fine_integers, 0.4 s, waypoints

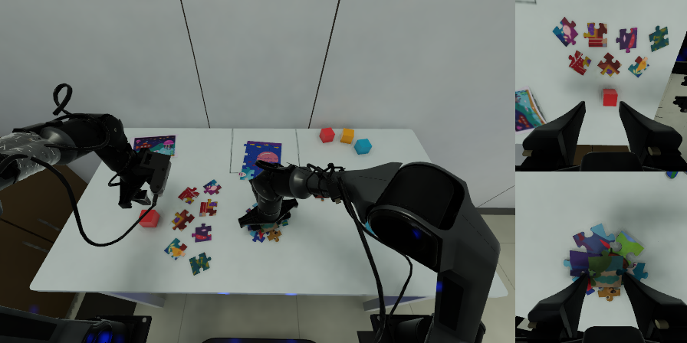R 268 -25 16, 0 1 -100, 36 -93 -1, 60. L 310 288 127, -1 0 -100, -100 -2 1, 56. Camera 9 0 617, 60 1 -80, 0 -100 -1
26801,-2455,1590,-30823,-5747,47,5957,31042,28763,12715,22353,-21932,-125,5634

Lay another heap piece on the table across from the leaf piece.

26723,-2496,1882,-30790,-5937,1,4548,31055,28787,12718,22431,-21919,-76,5592
